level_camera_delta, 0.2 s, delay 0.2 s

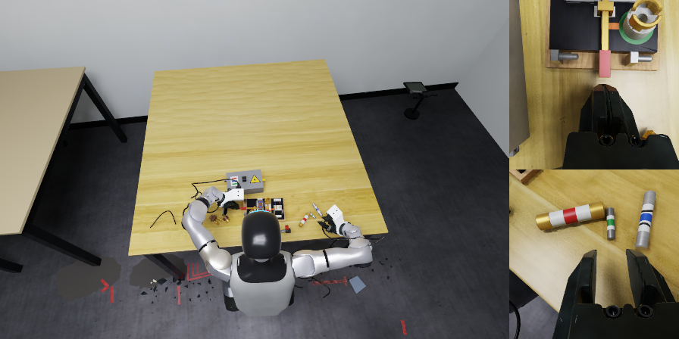R 286 1143 446, -53 63 57, 74 1 67, 25. L -91 1147 511, 56 83 1, 1 0 -100, 0. Camera 1181, -1 85 53, 100 1 0

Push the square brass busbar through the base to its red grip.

R500500500500500500501 L507501500500500500500
